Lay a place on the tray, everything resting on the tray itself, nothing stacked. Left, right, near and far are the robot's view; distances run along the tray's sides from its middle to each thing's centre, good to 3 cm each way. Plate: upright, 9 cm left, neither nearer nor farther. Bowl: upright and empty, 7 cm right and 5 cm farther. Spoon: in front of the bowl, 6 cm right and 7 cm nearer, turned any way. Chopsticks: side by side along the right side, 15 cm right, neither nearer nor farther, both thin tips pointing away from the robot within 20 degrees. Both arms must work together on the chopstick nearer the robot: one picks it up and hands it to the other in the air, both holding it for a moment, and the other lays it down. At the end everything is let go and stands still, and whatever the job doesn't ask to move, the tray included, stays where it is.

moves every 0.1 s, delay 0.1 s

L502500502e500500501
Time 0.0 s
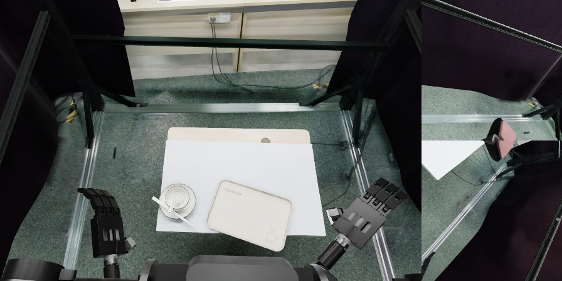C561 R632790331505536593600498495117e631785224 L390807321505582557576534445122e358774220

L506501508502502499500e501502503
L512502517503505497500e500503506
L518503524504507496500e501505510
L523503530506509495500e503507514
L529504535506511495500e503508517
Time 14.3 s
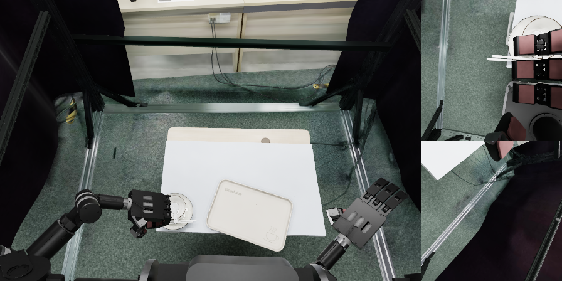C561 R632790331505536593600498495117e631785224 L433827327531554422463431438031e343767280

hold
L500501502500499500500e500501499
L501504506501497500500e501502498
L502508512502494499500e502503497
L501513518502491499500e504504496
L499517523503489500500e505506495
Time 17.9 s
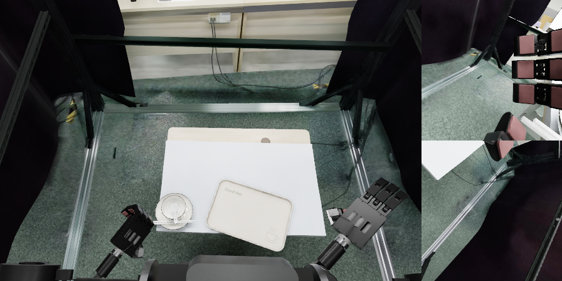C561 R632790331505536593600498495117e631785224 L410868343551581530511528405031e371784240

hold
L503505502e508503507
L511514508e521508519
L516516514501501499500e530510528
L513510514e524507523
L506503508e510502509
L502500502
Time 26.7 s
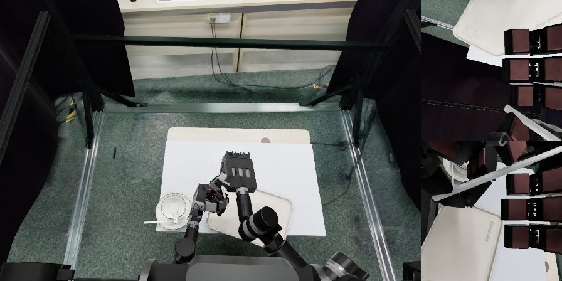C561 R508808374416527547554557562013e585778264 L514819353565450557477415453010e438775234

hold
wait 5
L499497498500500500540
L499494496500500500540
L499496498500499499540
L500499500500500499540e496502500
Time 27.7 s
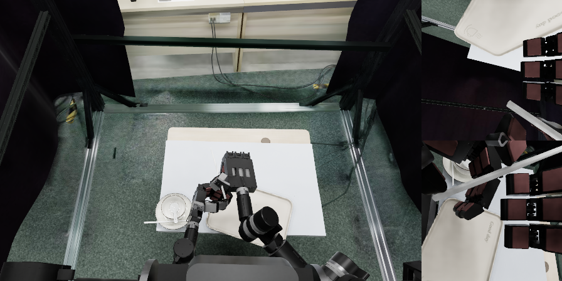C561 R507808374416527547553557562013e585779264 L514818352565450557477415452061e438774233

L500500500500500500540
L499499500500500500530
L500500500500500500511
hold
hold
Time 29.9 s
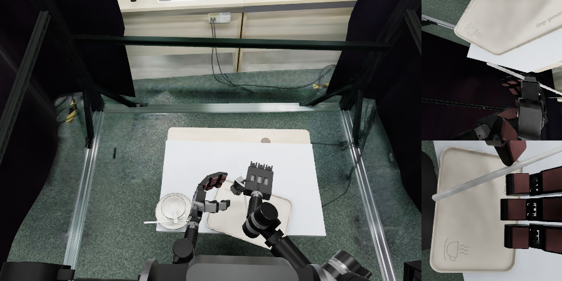C561 R542842369442558558580553527013e587779265 L513818352565450558476415452117e438774233

R581557450487515485500e512508484
R562536455491511488500e510505487
R566533451490512486500e509505488
R528514477495505494500e504502495
R504502497
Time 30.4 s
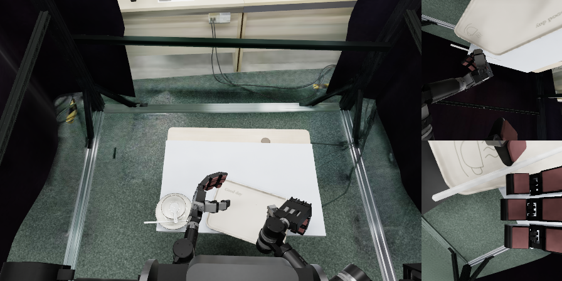C561 R584870339478583551595530491013e593783257 L513818352565450558476415452117e438774233

hold
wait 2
R499506501e498499503
R500516500e495497508
R501516500e495497508
R501507500e498499504
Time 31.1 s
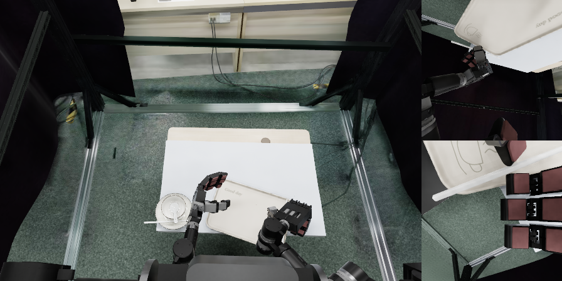C561 R585875339479583551595530490013e592782258 L513818352565450558476415452117e438774233

hold
hold
hold
hold
R500499500500500500519
R500499500500500500519
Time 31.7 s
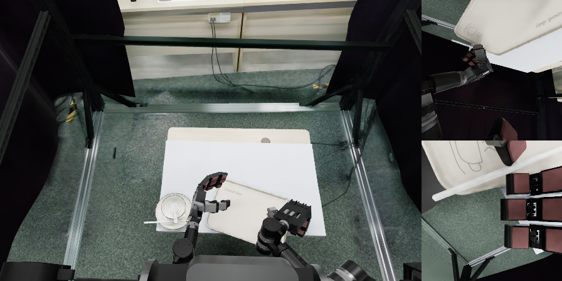C561 R585876339479583551595530490020e592782258 L513818352565450558476415452117e438774233

R500476500
R500453500
R493455500
R486460500
R490478500
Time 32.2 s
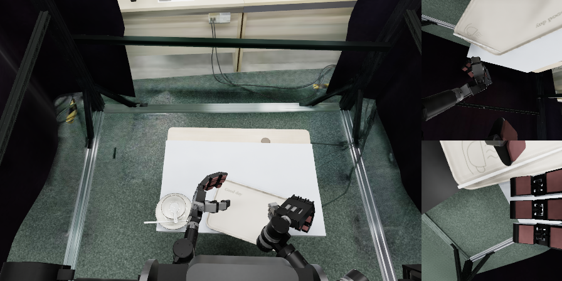C561 R583858339479584551595529490031e594783253 L513818352565450558476415452117e438774233

R497496500e503501503
Re505501503
hold
hold
hold
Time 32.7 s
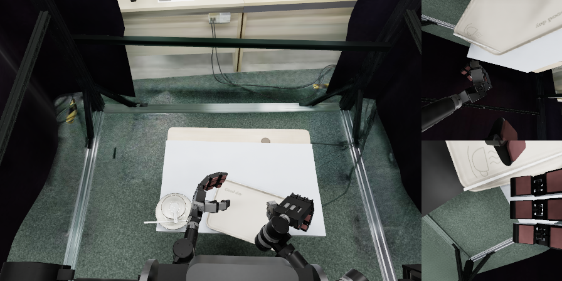C561 R582855339479583551595530490031e593783253 L513818352565450558476415452117e437774233

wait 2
L498504500500500503500e499501500
L492515500501500510500e497502501
L483528500501499518500e495503502
L473539499501498525500e494504502
L463544499502497530500e492505503
L454545499502497535500e491506503
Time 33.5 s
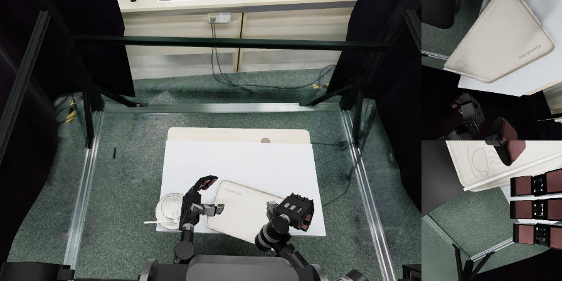C561 R582855339479583551595530490031e593783253 L503833352577472558507414449117e435776234

L446542498501497537500e491505503
L441536497500497536500e490505503
L440527497500497534500e490505503
L443519497500496531500e491505503
L451512496500497527500e493504503
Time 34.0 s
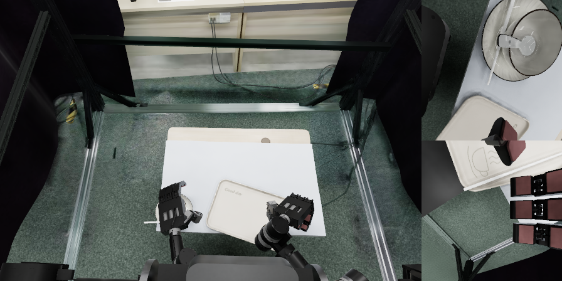C561 R582855339479583551595530490031e593783253 L471853352573526563564442449117e430779235

L464505497500498520500e495503502
L479502499500498511500e497502502
L493501500501500503500e499501501
hold
hold
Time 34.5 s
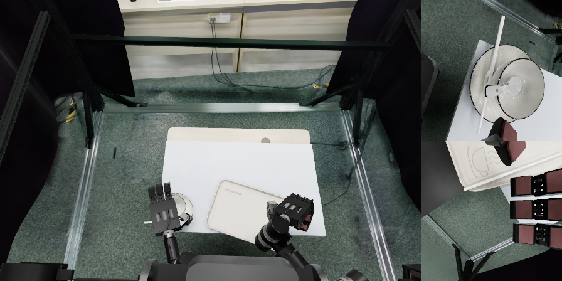C561 R582855339479583551595530490031e593783253 L458855352563542566578461450117e428780237

hold
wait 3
L502504500e502500504
L504515502499500499500e502501514
L503524504e501503524
L498526506e501503529
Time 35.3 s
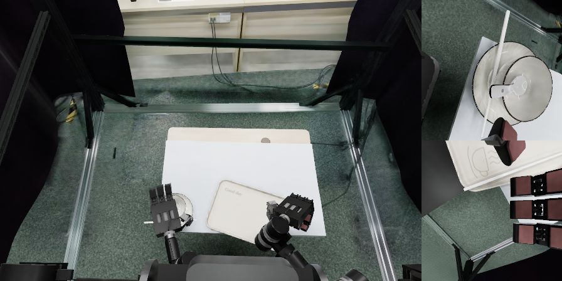C561 R582855339479583551595530490031e593783253 L458860352563542565577460451117e429780240

L493522507e501502527
L493513506501500502500e501501518
L497504503e501500509
hold
hold
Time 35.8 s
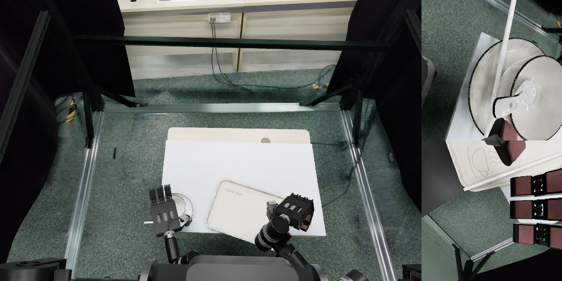C561 R582855339479583551595530490031e593783253 L456868354563542566578462450118e430781250

hold
hold
L500500500500500500467
L500500500500500500467
hold
hold
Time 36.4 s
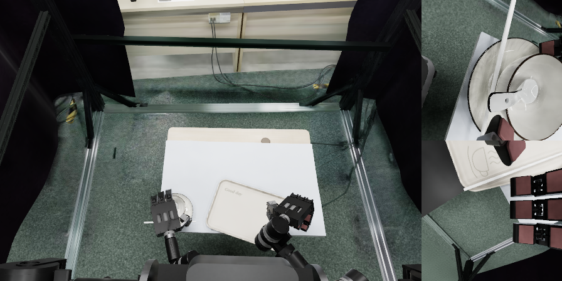C561 R582855339479583551595530490031e593783253 L456868354563542566578462450084e430781249

hold
hold
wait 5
L500475500
L500451500
L498471498
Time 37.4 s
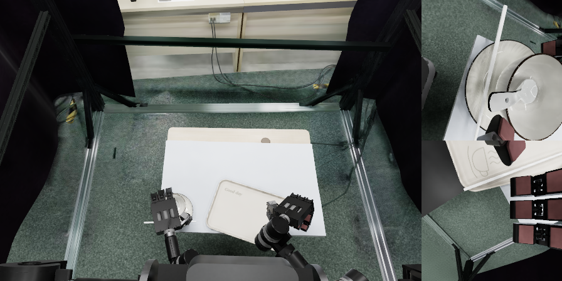C561 R582855339479583551595530490031e593783253 L457860355563543565578462450085e429781244

L499495499
hold
hold
L504498502500501499500e500500500
L514495506502505499500e499501503
L526492511505509498500e498502507
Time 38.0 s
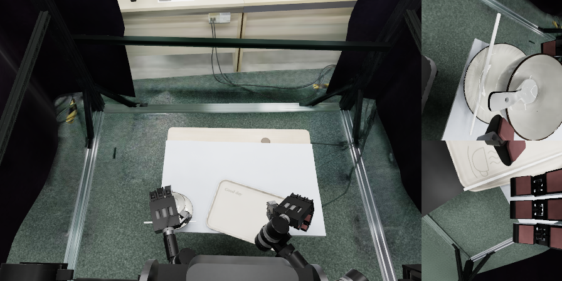C561 R582855339479583551595530490031e593783253 L458855355564541564576461448085e428780239

L538489513507513497500e497503510
L548488513507518497500e496503513
L554489510507521498500e496504515
L557491505506523498500e495504518
L557495500504524499500e494504519
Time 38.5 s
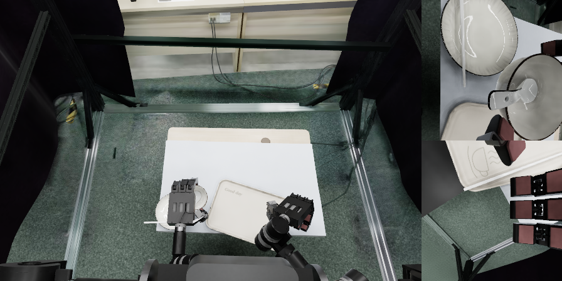C561 R582855339479583551595530490031e593783253 L484850359585529544552464423085e427782246

L553501494503525500500e493504521
L547507489502525501500e493503522
L537513486500523504500e493502521
L527518484498521506500e493502520
L517521485497519506500e493501520
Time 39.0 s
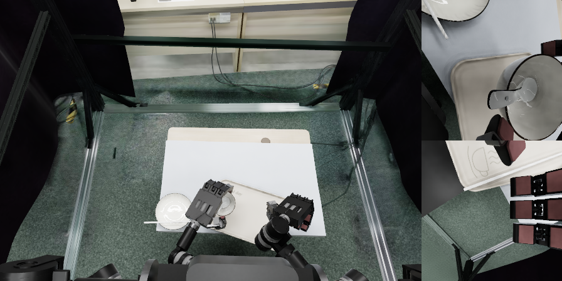C561 R582855339479583551595530490031e593783253 L510853352596529501512465407085e424784257

L509522488496516507500e493501519
L501521491497513508500e494500516
L497518493498510506500e496500513
L496514497498506505500e497500510
L497507499499503503500e498500506
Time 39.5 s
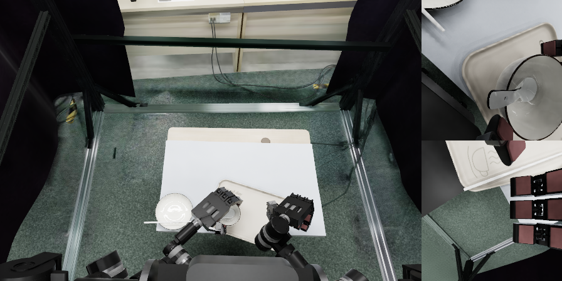C561 R582855339479583551595530490031e593783253 L513865345588540475492459409085e421784265

L499502500e499500502
hold
hold
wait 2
L501504499e503499502
L501510499e512495506
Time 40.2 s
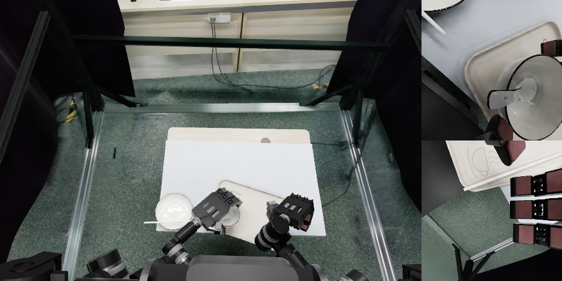C561 R582855339479583551595530490031e593783253 L512866345587541473491459409085e421784267

L500508501e514495506
L500503501e507497502
hold
hold
hold
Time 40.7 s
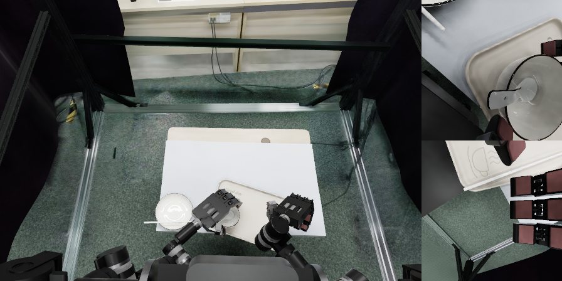C561 R582855339479583551595530490031e593783253 L512869345587541473491459409085e424782268

hold
L500498498500500500533
L499496495500500500533
L498474494499500500508
L498452494
L495470498
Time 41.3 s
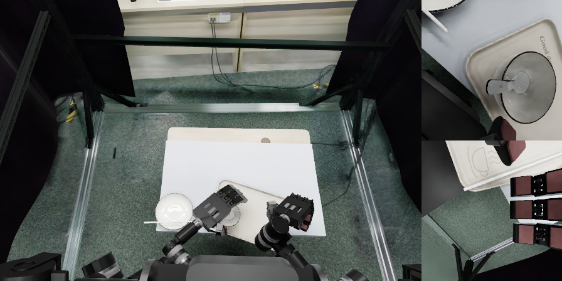C561 R582855339479583551595530490031e593783253 L513860343587541472491458410117e417785264

L498495499
hold
hold
L484488500500500500460
L469475500500500500460
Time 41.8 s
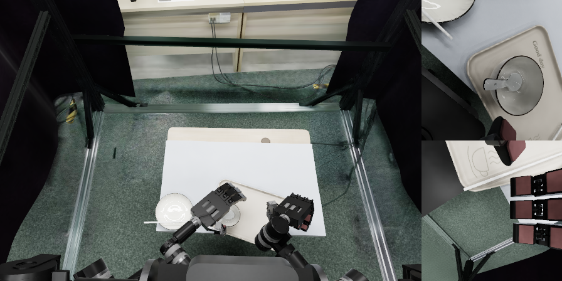C561 R582855339479583551595530490031e593783253 L510854343587541472491458410095e410787259

L464467499501500501460
L463463499501500501460
L463461499
L462461500500500500493
L478479500500500500494
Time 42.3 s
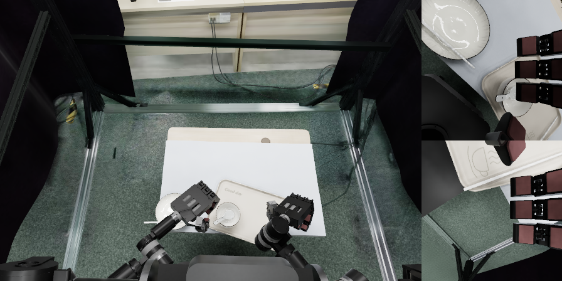C561 R582855339479583551595530490031e593783253 L491835343587541473491458410034e389788254

L495497500
hold
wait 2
L496504501501500501500e498500499
L483516503504499504500e494499495
L465531505507498508500e489498490
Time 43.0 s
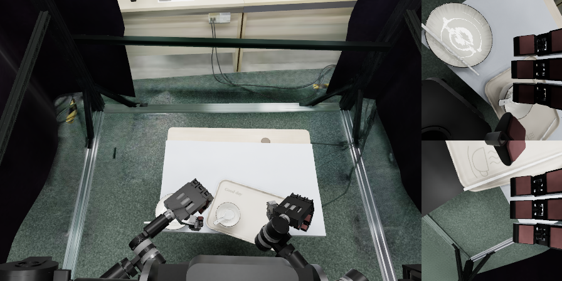C561 R582855339479583551595530490031e593783253 L486833344586543474492461408031e383787253

L450543505510498512500e483497488
L436548503512497515500e480496485
L425548500512497516500e479495482
L418545497513497517500e479494482
L415539494514497519500e479493482
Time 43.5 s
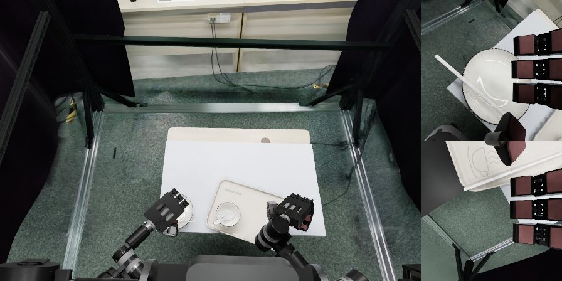C561 R582855339479583551595530490031e593783253 L452856348572569492504484401031e373785246

L420531491512497518500e480493484
L430522490510497515500e483493487
L446513490507498511500e487494489
L468507493504499507500e493496493
L488503498502500503500e498499498
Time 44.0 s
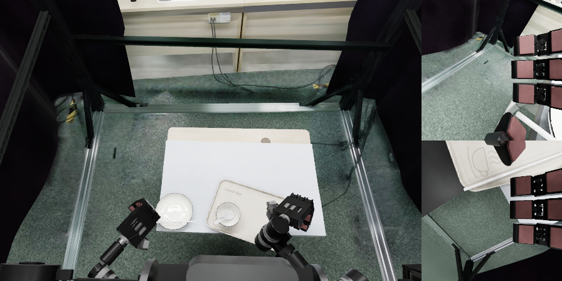C561 R582855339479583551595530490031e593783253 L416869346551585512510508401031e364782240

hold
hold
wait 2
L509507504e509504506
L526518512e526511520
L529517515e528511522
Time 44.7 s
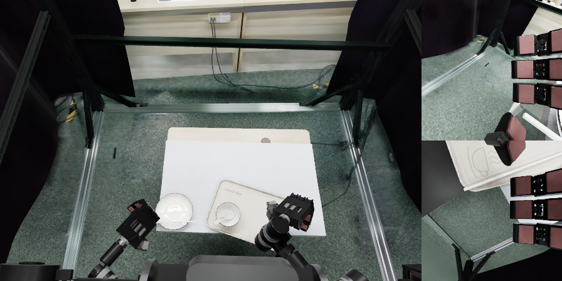C561 R582855339479583551595530490031e593783253 L417872347549586512510509401031e366783241

L514506508e513505511
L503501502
hold
hold
hold
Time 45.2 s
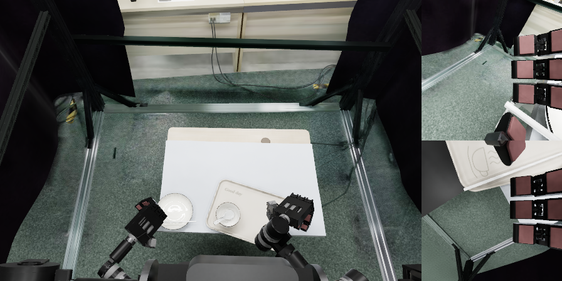C561 R582855339479583551595530490031e593783253 L423875349549586512510509401031e373785245

hold
L500500500500501500480
L500500500500501500480
hold
hold
hold
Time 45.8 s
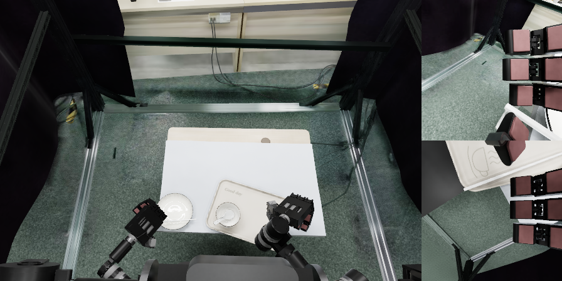C561 R582855339479583551595530490031e593783253 L423875350549586512509509401010e372785245

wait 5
L498483497
L496466495
L496479496
L498496498e492498499
Le495499502
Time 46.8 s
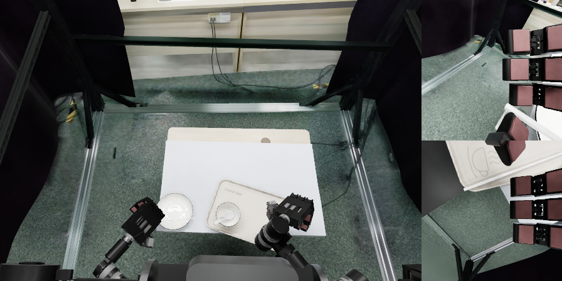C561 R582855339479583551595530490031e593783253 L421866348549586512509509401010e367783240

hold
hold
hold
hold
hold
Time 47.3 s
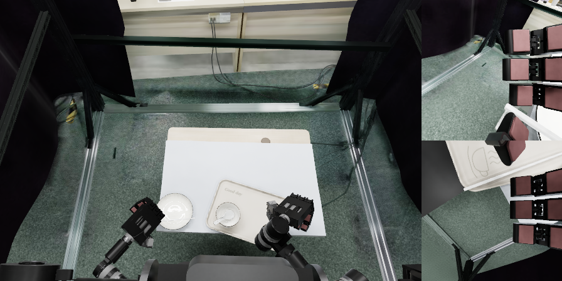C561 R582855339479583551595530490031e593783253 L421866348549586512509509401010e367783241

L506499502498498497500e505502500
L523497505495492488500e519505500
L546494508490486476500e537509500
L567490509485482466500e553510499
L584483508482479459500e566508498
L598473505479478451500e574502497
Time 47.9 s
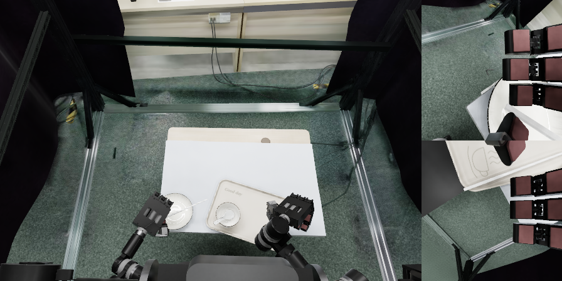C561 R582855339479583551595530490031e593783253 L445863351579561512530479407010e385786240

L604461504478478446500e578495496
L603449504477480445500e578487495
L595439505479482446500e573481495
L579435507482484449500e564477496
L560439507485487457500e552477497
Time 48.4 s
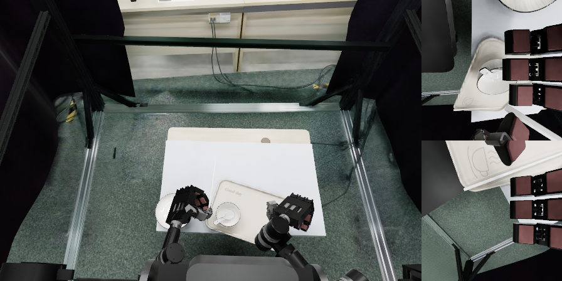C561 R582855339479583551595530490031e593783253 L499837351590477538503418442010e424781236

L540452507489491469500e538480497
L521471505494495480500e522488499
L507490501498498493500e507496500
hold
hold
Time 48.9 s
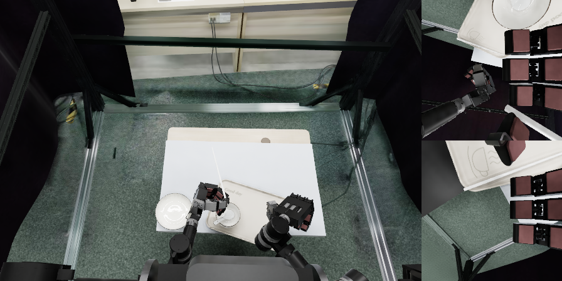C561 R582855339479583551595530490031e593783253 L514819353569451553475415455010e439774234

hold
hold
R490496507502498502500e498499502
R464484526506492508500e494497506
R432467545510486515500e489495512
R409448555514482519500e485493517
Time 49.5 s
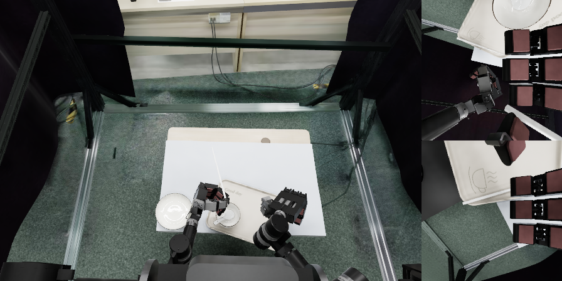C561 R570850348467577554592539502031e592782255 L514819353569451553475415455010e439774234

R397429555517479521500e484491519
R397417545518478521500e485491518
R408414532517480519500e486491515
R429426519514484515500e488492512
R459454509509491509500e493495507
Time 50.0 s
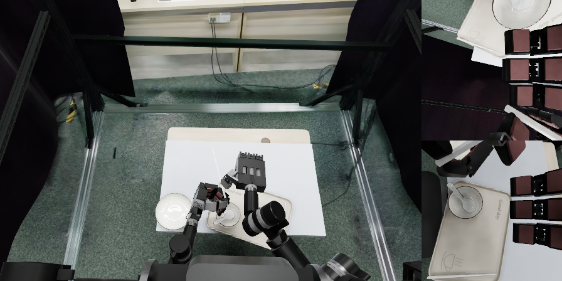C561 R518809374423538551563559550031e584778264 L514819353569451553475415455010e439774234

R486483503503497503500e498498503
R497497500
hold
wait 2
R497509499e500500498
R491525496e498500496
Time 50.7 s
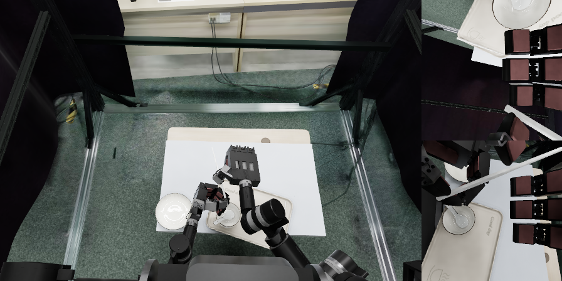C561 R511802376419532549557560556031e583777266 L514819353569451553475415455010e439774234

R490527494e498500496
R495513497e500501498
R499502499
hold
hold
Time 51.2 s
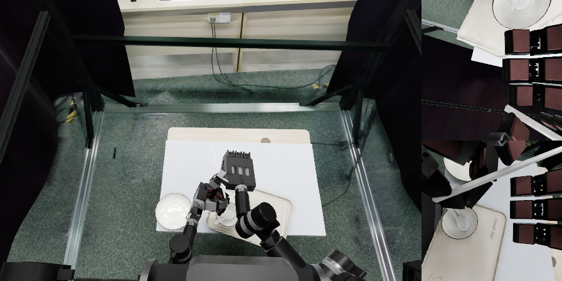C561 R508809374419532549557559556031e582777265 L514819353569451553475415455010e439774234

hold
R500500500501499500482
R500500500501499500482
hold
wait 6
L499497499500500500540
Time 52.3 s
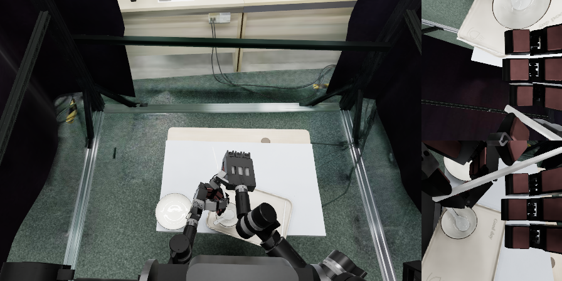C561 R508809374418531549557559557013e582777265 L514819353569451553475415455010e439773234

L499493497500500500540
L499495498500500500540
L500499499500500500540
L500500500500500500540
L500500500500500500529
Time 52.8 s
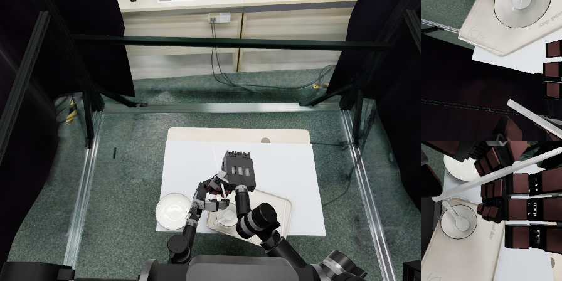C561 R508809374418531549557559557013e582777265 L514818352569451553475415455097e441772232

L500500500500500500510
hold
hold
hold
hold
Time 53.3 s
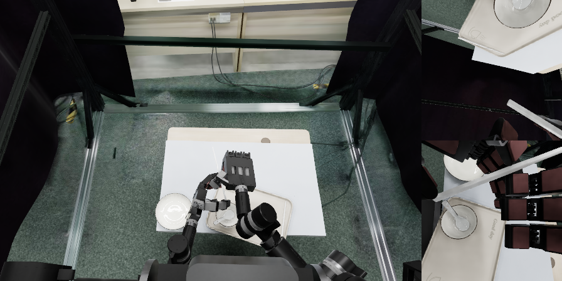C561 R508809374418531549557559557013e582776266 L514818352569451553475415455117e441772232

R495489515
R491478530
R494485519
R498496504e502498509
Re503500505
hold
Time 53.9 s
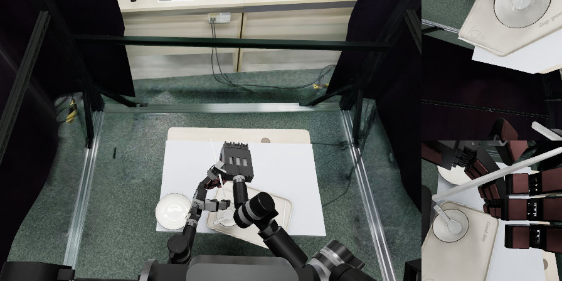C561 R506804382418531549557559557013e580773273 L514818352569451553475415455117e441772232

hold
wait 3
R514521497496503497500e502502499
R551572485487512490500e510507495
R597620464478521481500e518512490
R565575474486513486500e511508493
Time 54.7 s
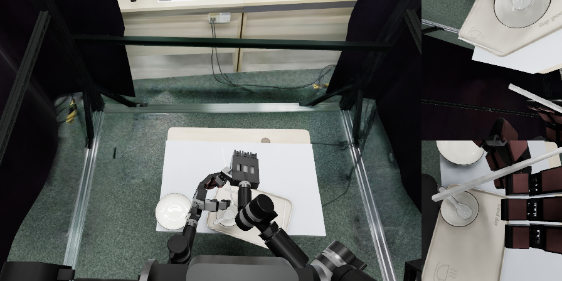C561 R523827375430548553570559539013e583775271 L514818352569451553475415455117e441772232

R579572462486515484500e513508491
R630601431480525475500e522513486
R579556455489514484500e514508491
R563533461492511487500e510505493
R567531458492513486500e510505493
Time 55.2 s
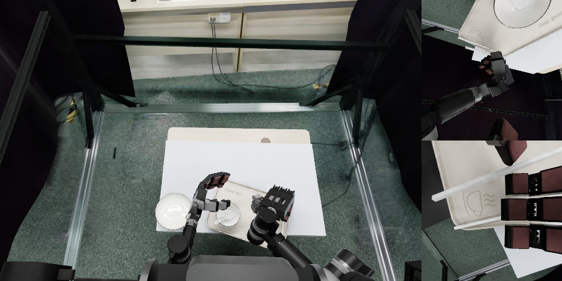C561 R569866349468579552592539498013e591780266 L514818352569451553475415455117e441772232

R529514481496505494500e504502497
R504502498
hold
hold
hold
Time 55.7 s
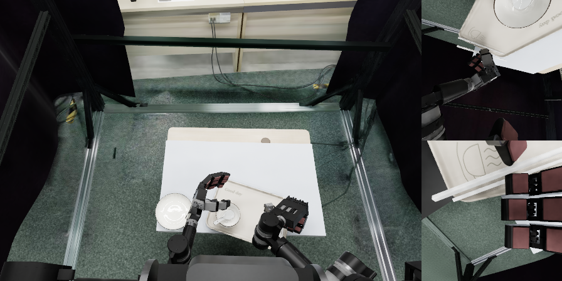C561 R581871341478584549595531489013e593781265 L514818352569451553475415455117e441772232

R499506500e497498502
R500517500e491496507
R501517499e491495507
R500507499e496498503
hold
hold
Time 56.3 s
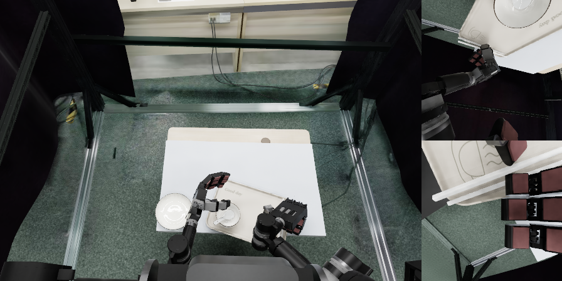C561 R581877341478584549595531489013e590780267 L514818352569451553475415455117e441772232

hold
hold
R500499500500500500519
R500498500500500500519
R500476500
R500454500
